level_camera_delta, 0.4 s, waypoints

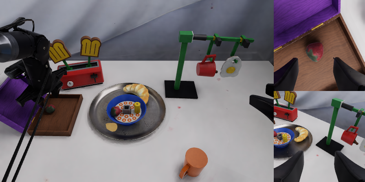R 242 250 250, -48 32 81, 84 -10 53, 41. L -295 425 420, -20 97 13, 52 -1 86, 47. Camera 497, -1 68 73, 100 1 0

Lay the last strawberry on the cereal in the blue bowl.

R500500500500500500501 L489548504500500502501
